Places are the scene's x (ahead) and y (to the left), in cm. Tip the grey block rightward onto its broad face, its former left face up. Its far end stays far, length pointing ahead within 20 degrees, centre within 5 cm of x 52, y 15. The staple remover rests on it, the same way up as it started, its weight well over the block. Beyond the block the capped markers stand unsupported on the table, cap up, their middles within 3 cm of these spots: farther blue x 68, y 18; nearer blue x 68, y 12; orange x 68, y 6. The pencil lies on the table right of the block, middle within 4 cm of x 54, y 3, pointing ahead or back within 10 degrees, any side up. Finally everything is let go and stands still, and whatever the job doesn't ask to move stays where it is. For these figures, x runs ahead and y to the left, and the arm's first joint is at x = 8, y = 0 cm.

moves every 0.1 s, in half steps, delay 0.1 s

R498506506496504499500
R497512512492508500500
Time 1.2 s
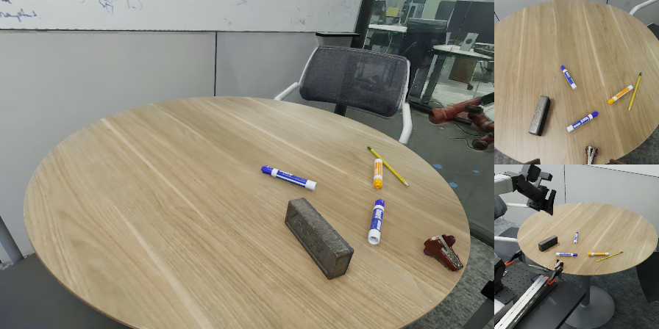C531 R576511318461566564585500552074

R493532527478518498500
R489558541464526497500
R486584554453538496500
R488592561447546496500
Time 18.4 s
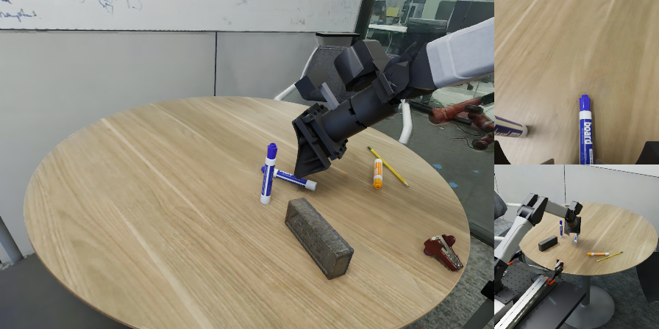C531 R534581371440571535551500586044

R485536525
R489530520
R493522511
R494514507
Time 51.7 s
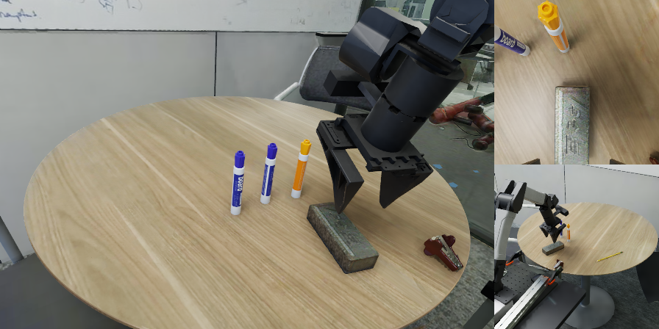C531 R548568328489594531596502527074

R509506496502498494500
R510508494502498494500
R508506494
R505502495
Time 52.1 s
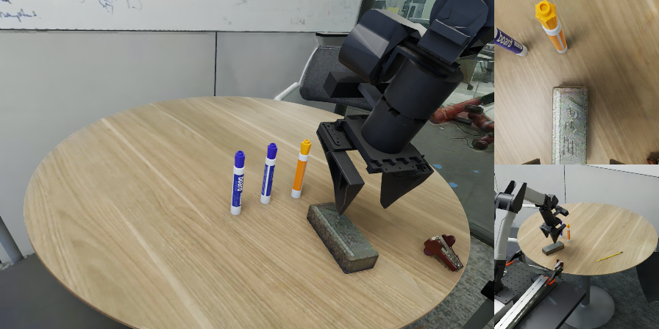C531 R549569328491594532596500527074

hold
R499494502
R498494501
R498494501
R498494501
R498496501
R498496501
R498496501
R498496499
R498496499
R498496499
R500496500
R499496502
hold
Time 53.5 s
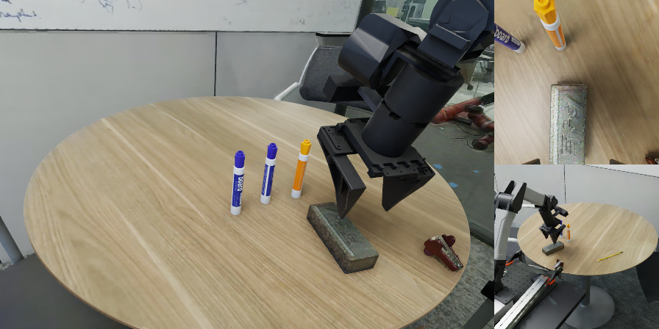C531 R549569328491594532596499528074

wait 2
R497508503
R495518505
R487540511
R484564512496502499500
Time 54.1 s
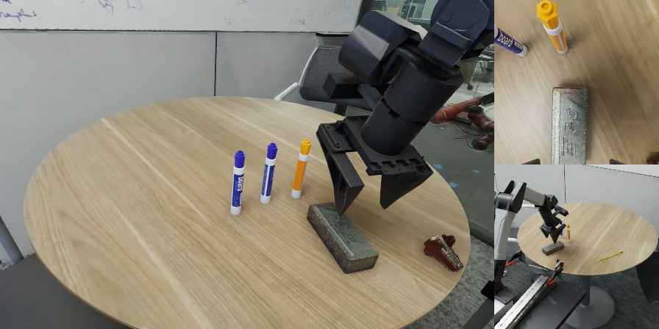C531 R547569330489593535596501528074

R486584513495504497500
R487600509491502494500
R490592506491502494500
R490574508495502497500
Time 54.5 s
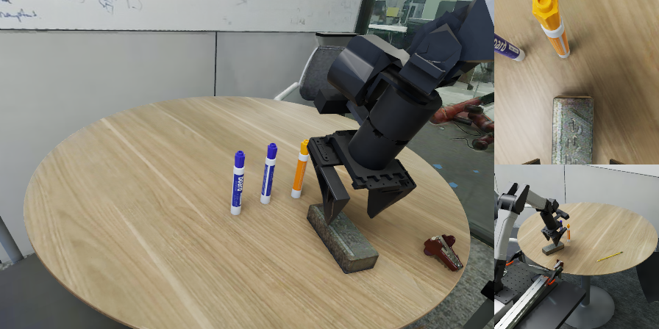C531 R546579331490594534596500527074

R489554510
R490544508
R493540504
R495538503495502497500
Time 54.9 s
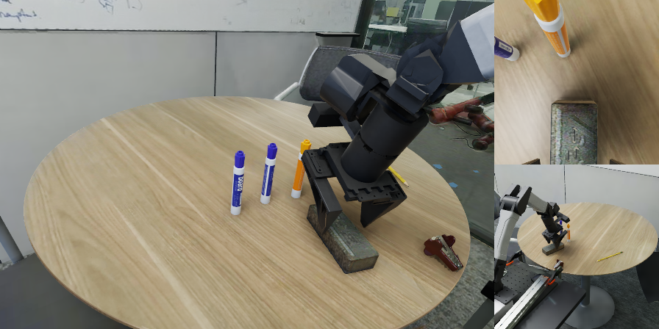C531 R545581332490593534596500527074

R496536501495502497500
R496534501495502497500
R498536499495502497500
R498536499495502497500
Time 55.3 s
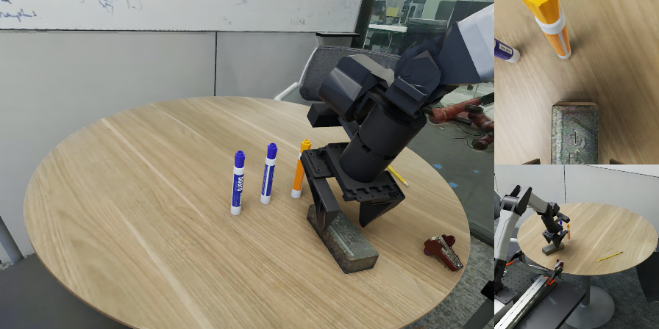C531 R545582333490593534596501527074

R501532496495500497500
R501522496
R498506499
R495498503
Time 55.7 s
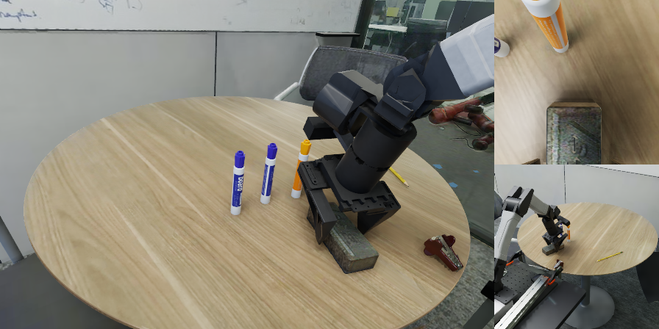C531 R545586332492594532596499527074

R497496503
hold
hold
hold
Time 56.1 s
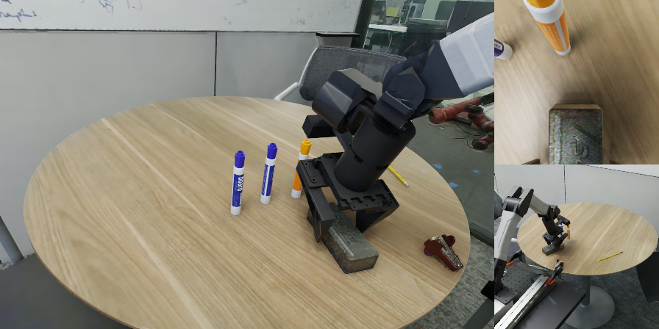C531 R545586332491594532596500527074

R500500500500500500460
R500502500500500500460
R500500500500500500460
R500500500500500500460
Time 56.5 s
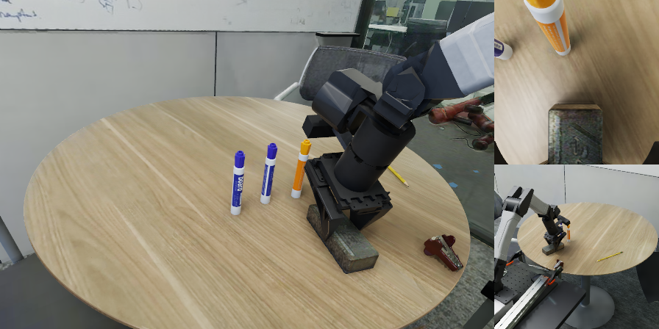C531 R545586332491594533596500527046

R501500498500500500460
R501500498500500500460
R498488501502500501490
R495476505503500503490
R486442515510500509490
R477406523517500515490
R464402511517492515490
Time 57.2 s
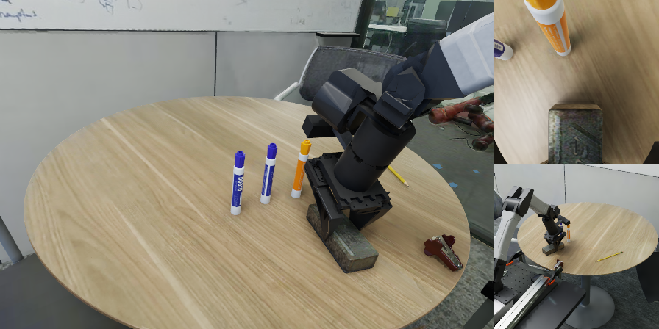C531 R545585332491594533596500527046

R453402498515486514490
R431440463510472509490
R416476434505460503490
R425496431504458501490
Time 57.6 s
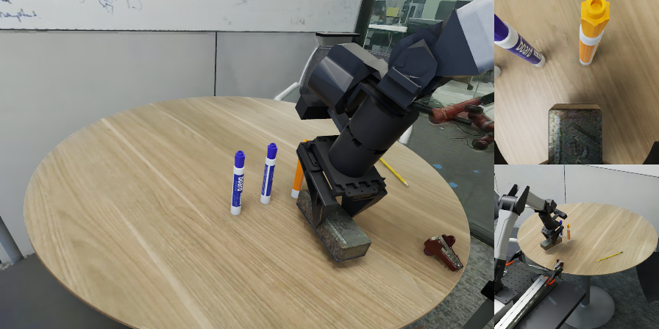C531 R534578327483592536592502539046

R443510440502464501490
R486522459497478495490
R518534472492488490490
R534540480491494487490
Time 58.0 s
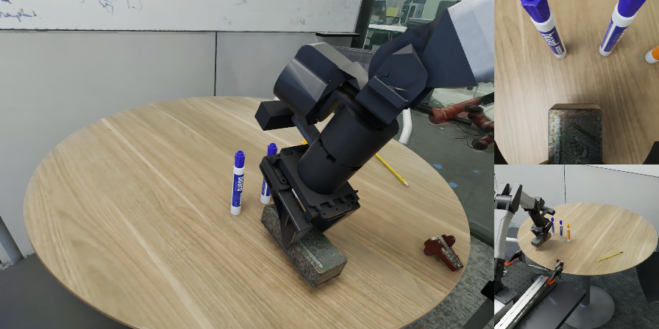C531 R526579321476591534586503550046

R537544479490496485490
R536540481491496487490
R534536482491498487490
R529528483492498490490
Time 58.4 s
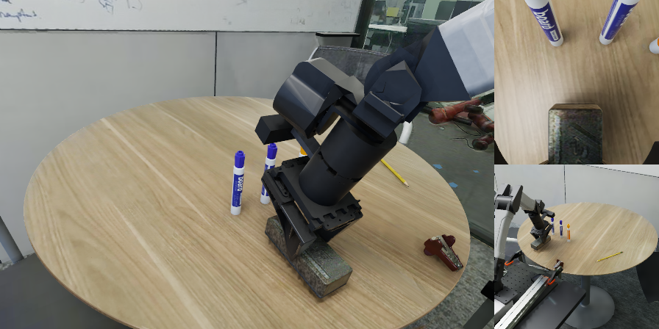C531 R528582319479592532586501551046

R526524486492498490490
R524520488494498492490
R523520490494498492490
R521518491495498495490
